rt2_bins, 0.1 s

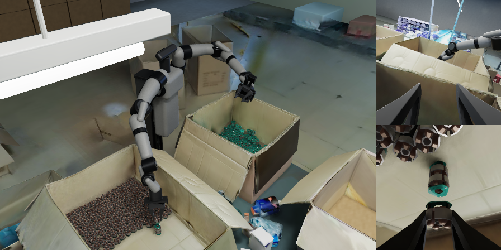R 377 -669 896, 23 -36 -90, 83 56 0, 27. L 485 -3 1205, -8 -100 5, -96 9 26, 39. Base. Camera 958 -1471 2072, -39 73 -56, 88 47 0

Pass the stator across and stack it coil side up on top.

0 128 128 127 128 128 128 194 128 128 128 128 128 128 142 128 128 128
